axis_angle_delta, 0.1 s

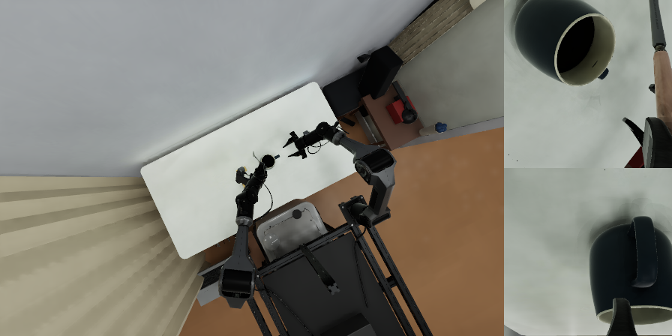R 409 -166 117, 1 65 -76, -100 1 0, 49. L 383 1 219, 34 -54 -77, 62 -48 61, 11. Camera 368 68 1048, 5 -3 -100, -46 -89 0

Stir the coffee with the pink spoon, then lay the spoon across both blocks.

right position: 0.1 -0.1 0.2; rotation: -0.82 -0.56 -0.07 0.4; gripper: 5.0
left position: -0.3 1.8 -1.8; rotation: 0.61 -0.70 -0.38 12.9; gripper: 0.0
